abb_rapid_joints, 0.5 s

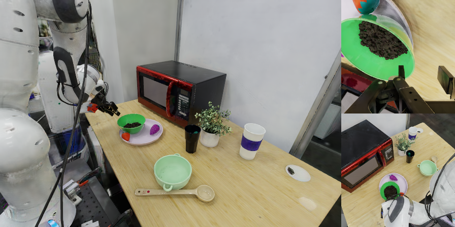R joints 12 19 37 -134 -84 140 93, 409 364 101, 55 -11 -83, -29 91 -31, 51. Camera 58 -475 598, 59 63 -50, 74 -68 1
MoveAbsJ [12.3,19.5,36.6,-134.0,-83.5,139.7,93.4], vmax, fine, tool0;
g_MoveTo 50.5;

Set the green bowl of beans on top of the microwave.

MoveAbsJ [12.5,24.5,33.4,-131.1,-89.2,139.9,95.5], vmax, fine, tool0;
g_MoveTo 50.3;
